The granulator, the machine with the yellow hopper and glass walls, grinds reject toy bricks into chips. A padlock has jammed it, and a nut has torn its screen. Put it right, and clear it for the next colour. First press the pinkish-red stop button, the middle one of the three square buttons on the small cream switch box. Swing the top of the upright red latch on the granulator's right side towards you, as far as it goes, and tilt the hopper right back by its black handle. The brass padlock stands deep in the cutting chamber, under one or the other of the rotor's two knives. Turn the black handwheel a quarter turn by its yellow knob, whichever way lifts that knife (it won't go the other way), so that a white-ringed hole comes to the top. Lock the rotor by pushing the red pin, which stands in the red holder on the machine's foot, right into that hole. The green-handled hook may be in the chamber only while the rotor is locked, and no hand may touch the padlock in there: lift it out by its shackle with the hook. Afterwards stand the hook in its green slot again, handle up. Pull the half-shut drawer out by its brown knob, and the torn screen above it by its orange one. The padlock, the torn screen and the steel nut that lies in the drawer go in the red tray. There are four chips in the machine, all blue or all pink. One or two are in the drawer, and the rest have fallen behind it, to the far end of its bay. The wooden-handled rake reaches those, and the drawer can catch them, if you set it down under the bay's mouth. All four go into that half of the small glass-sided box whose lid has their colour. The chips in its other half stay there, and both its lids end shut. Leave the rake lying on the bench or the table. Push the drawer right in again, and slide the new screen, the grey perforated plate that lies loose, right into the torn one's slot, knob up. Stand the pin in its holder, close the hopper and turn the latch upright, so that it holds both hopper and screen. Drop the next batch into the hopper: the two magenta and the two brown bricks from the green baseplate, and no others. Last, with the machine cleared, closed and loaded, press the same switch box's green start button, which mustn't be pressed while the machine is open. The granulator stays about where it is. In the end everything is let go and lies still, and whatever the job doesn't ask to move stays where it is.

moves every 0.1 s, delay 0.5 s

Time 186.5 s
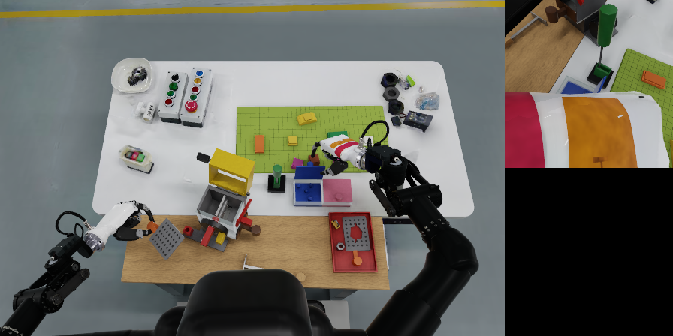C566 R542764371434570475459494591049e592696292 L425769327589543488504521598023e371711243

R505507499495500495500 L504490502499500493490
R503506498496499495500 L503491502499500494490
R503506499497499496500 L503490502500500494490
R502505499497500496500 L503491502501500495490
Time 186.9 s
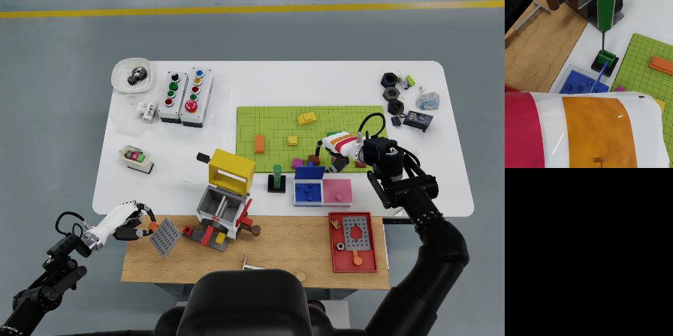C566 R545766373441575471459503591049e588695296 L427766327593534486506524597023e371712243

R501505499498500498500 L502492503501500496490
R499504498 L502493503500500496490
R499505498 L502493503501499496490
R499506497 L502493503501499497490
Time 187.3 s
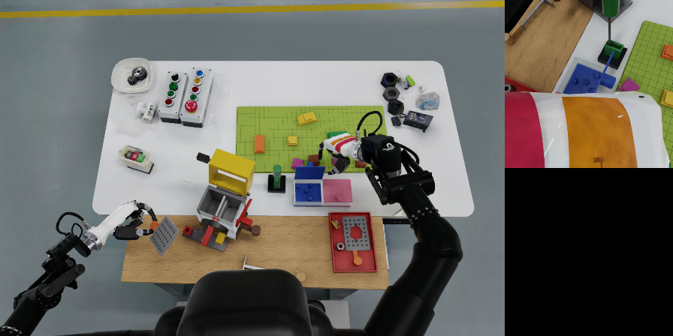C566 R547768372446577467460511591049e586695297 L428764326596525485508527596023e371712243

R499505498 L502494502501500497490
R499505497 L502494502
R499505498499500499500 L501493503501500497490
R499505497 L502493503501500497490
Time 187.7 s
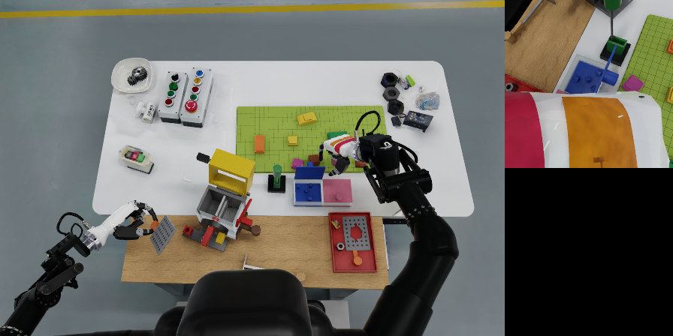C566 R548770372447578465460513591049e585695298 L429762326597519485510528595023e371713243

R498504498 L502494503501499497490
R499504498 L502494502
R499505498 L502494502500500498490
R499505497 L502494502500500497490
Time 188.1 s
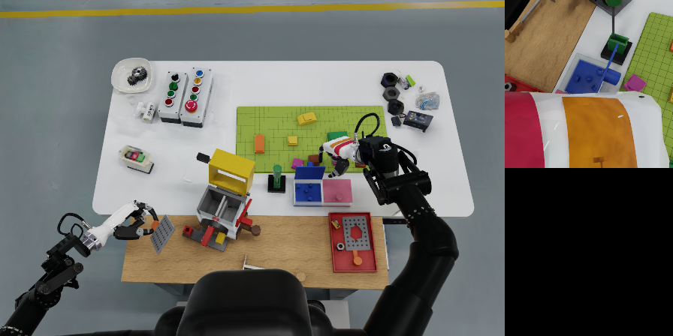C566 R548772371448578465460514591049e585696298 L430761326598515484511529595023e371714243

R498505497 L501494503
R498505497 L501494502501500497490
R499503498 L501494502
R499502499 L500496503
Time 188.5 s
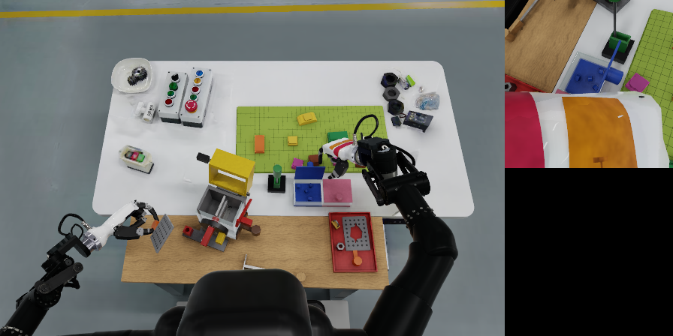C566 R548773371448578465460514591049e585696298 L430760326598512485511529595023e371714243

L501496503
L501496503
L501496503
L501497502
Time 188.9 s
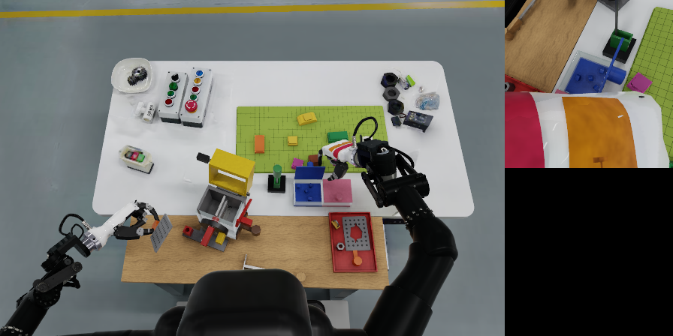C566 R548775370448578465460514591049e585697298 L431759325598508484513530594023e371714243

L500498501
hold
hold
hold
hold
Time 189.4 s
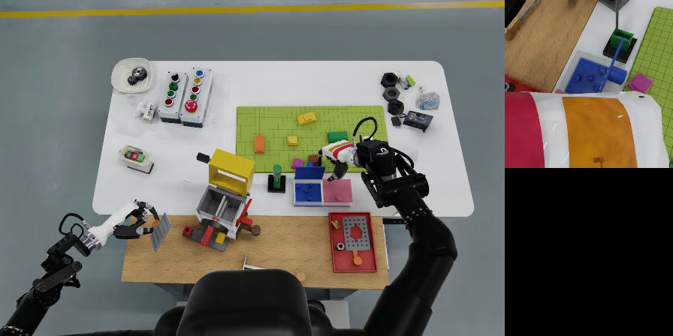C566 R547775370448578465460515591049e585697298 L431759326598508484513530595023e371714243

R500500494 L501498500500500498490
R500500488 L502496499499500495490
R500500485 L503495499498500494490
R500500486 L502496499498500495490
R500501486 L502495499497500494490
R500502485 L503494499497500492490
R500502485 L504494499497501492490
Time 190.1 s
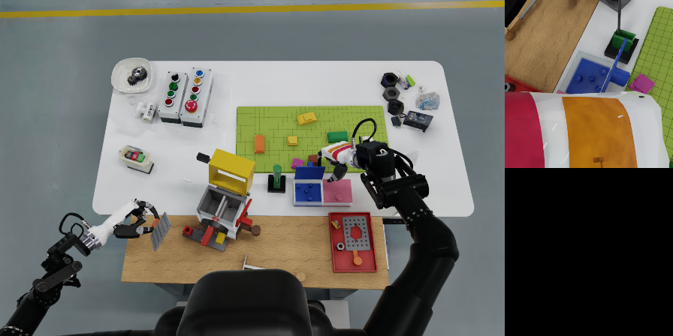C566 R547776368449578465460515590049e586697297 L431758326599506484514529595023e371715243

R500502485 L504494499497501492490
R501500491 L502496500499500495490
R501503491 L502496499498500495490
R500506490 L503495498497500492490
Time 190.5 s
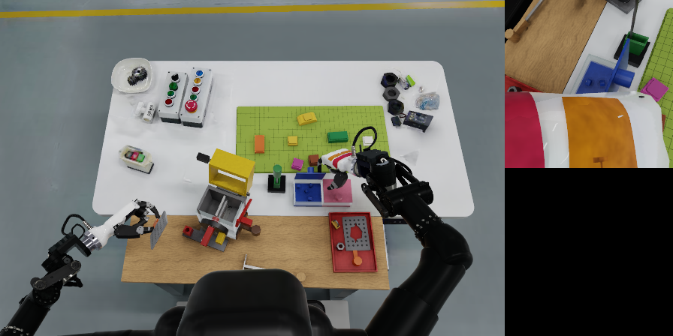C566 R547776363449578465460515590049e590696294 L432755325599496484516531594023e372716243

R500509487 L503495498497501491490
R501509487 L504494498497501492490
R501506492 L502496500498500495490
R501507494 L503496499498500494490
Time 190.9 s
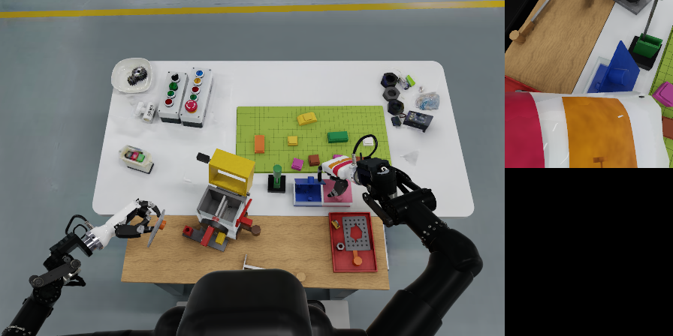C566 R547777358448578465460515590049e594695291 L434753325598486483520532593023e372718243

R501510494 L505493498497501491490
R500514492 L505492498496501489490
R500510494 L503494499497500493490
R499508496 L504493498497500491490
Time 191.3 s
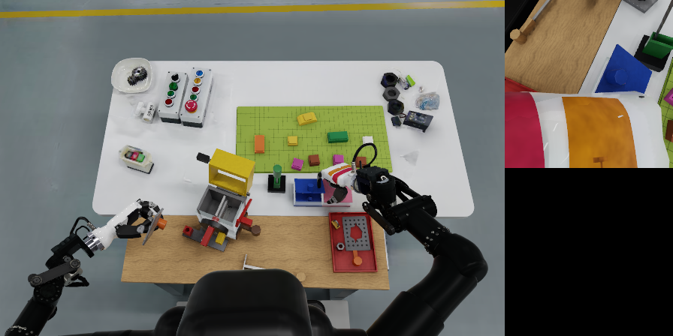C566 R547780354448578465460515590049e595696289 L435750324595475483525533591023e373719244

R499508497 L506491497496501488490e506513496
R500507498 L506493497496501489490e506513496
R501504499 L505493497495500489490
L506491496495501487490
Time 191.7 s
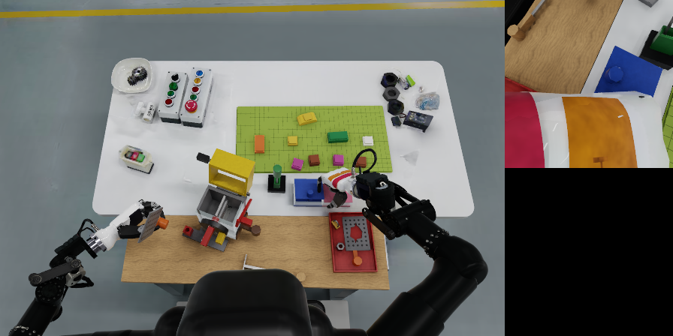C566 R547784352448578465460514591049e596698289 L437747324592463484529534589023e374722243

L507493496496502489490
L506493497496501489490
L507489498495501488490
L507492497496501490490
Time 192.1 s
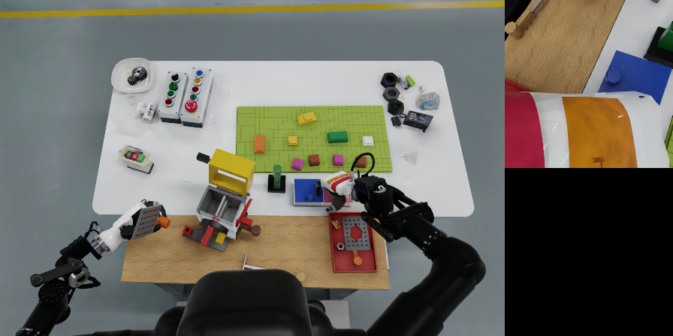C566 R547787351448578465460515591049e596699289 L438743323585449485535533588023e375725243

L507492496496501489490
L506491496495501487490
L506492496496502489490
L506493497497501491490
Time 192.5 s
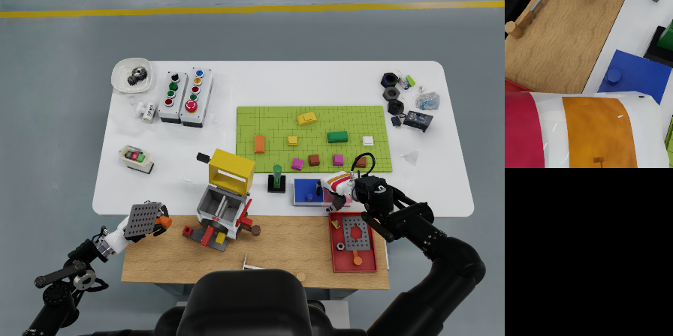C566 R547787351448578465460515591049e596699289 L440739322575435488541532585023e376727242

L506493497497501491490
L506494497496501491490
L505495497497501492490
L505495497497501493490
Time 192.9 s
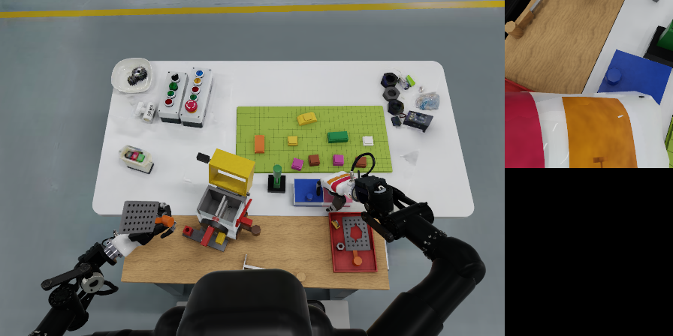C566 R547787351448578465460515591049e596699289 L443734321563423492547530583023e378730242

L504495498497501493490
L504496498497501494490
L504497498498501494490
L504497498498501495490
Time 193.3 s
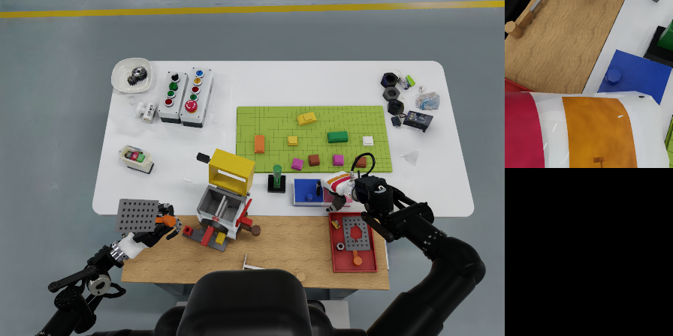C566 R547787351448578465460515591049e596699289 L445731320553415494552527581023e379732241

L503497498498500495490
L502498498499500497490
L502499498498501497490
L502498499498501496490
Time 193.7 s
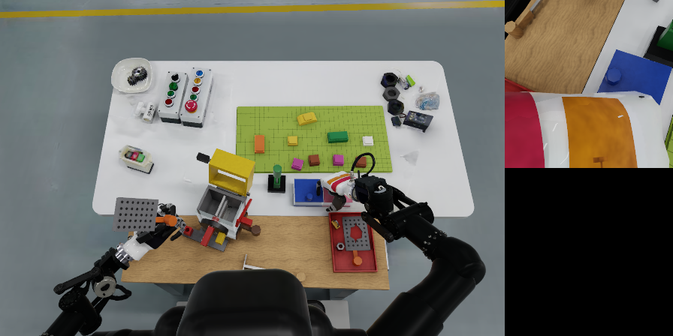C566 R547787351448578465460515591049e596699289 L446729320545411497555525580023e380733241

L503498498499501496490
L503497498499500496490
L503497499498500496490
L503497499498501496490
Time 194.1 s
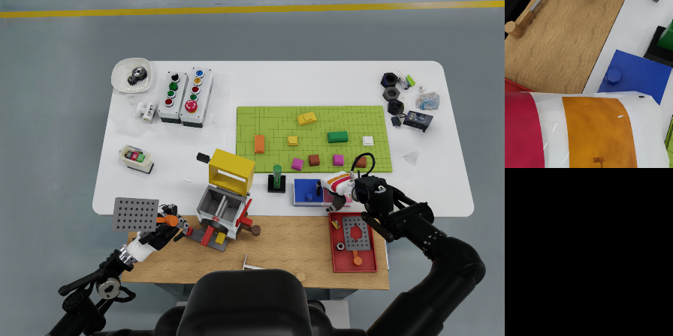C566 R547787351448578465460515591049e596699289 L447727319540408499556523579023e381734240

L503498498498501496490
L503497498499501496490
L503497498499501496490
L502499499
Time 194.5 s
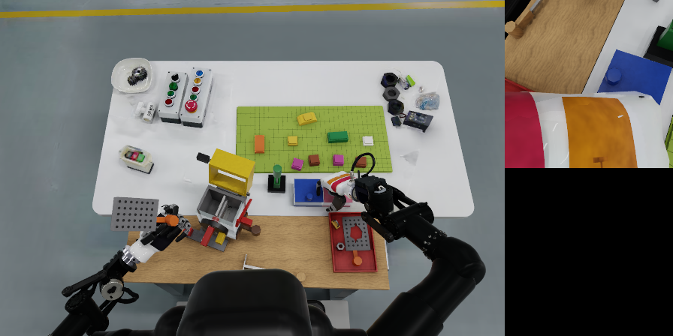C566 R547787351448578465460515591050e596699289 L447726319535406500558521579023e381735240

hold
hold
hold
hold
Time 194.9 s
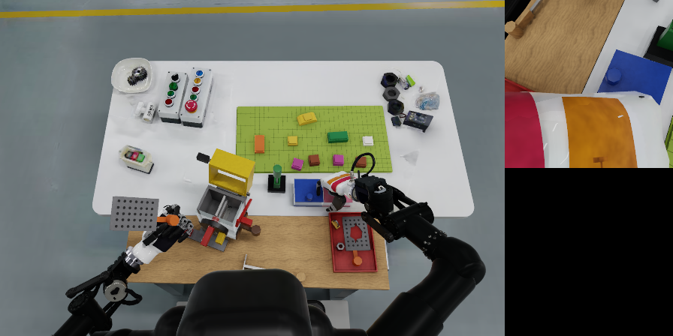C566 R547787351448578465460515591050e596699289 L448725319530405502559520578023e382736240

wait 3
R498484499
R497469498
R482460492503497507500
R469461485506495513500
R462465477506494516500
R462468475505494516500
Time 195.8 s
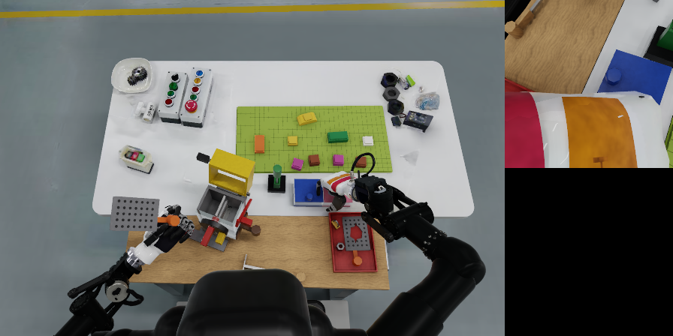C566 R547786350448578464460515590050e596698288 L449724318528404502560519578023e382737240

R461469474505495517496
R460469475506496518500
R461470476506496518500
R460471476506496518500
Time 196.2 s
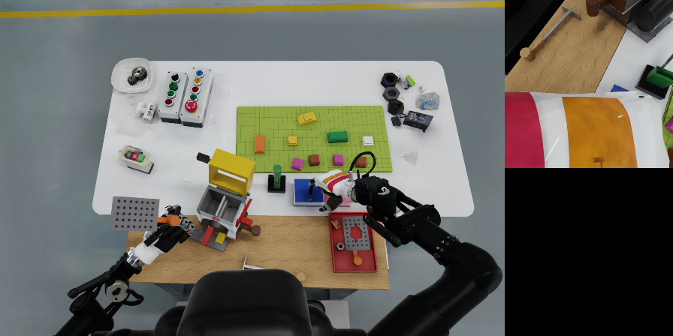C566 R538773346441573465454506589050e600693284 L449725318528404502560519578023e382737240

R459471476506496518500
R458471475506496518500
R457470477507495517500e497521502
R456470478507494517500e493525506
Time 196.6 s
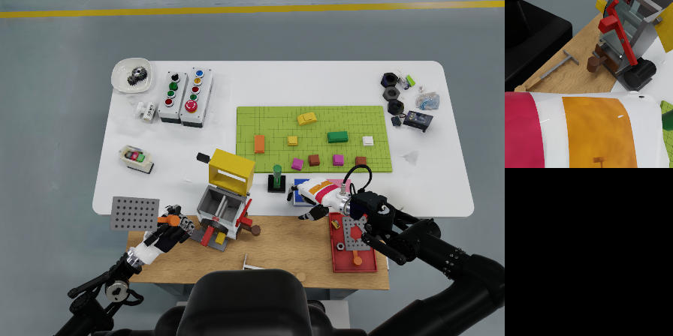C566 R521760336428560466449486585050e603693279 L449725318528404502560519578023e382737240

R455471482505494517500
R454472484505493517500
R459475490504493516500
R465480496502493514500
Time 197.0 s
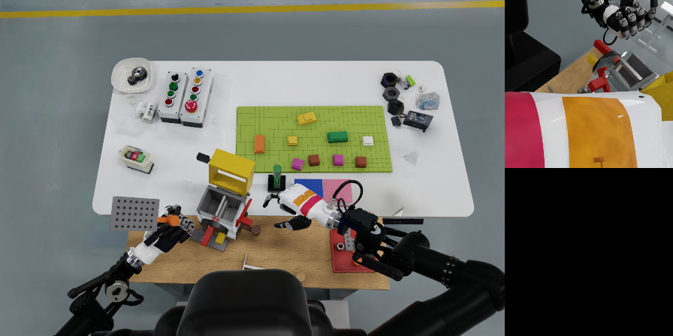C566 R504749327416544467451465580050e603698278 L449725318528404502560519578023e382737240

R472484500501495512500
R471485502501495512500e478527509
R469484504500494513500e472530509
R474487504500495511500
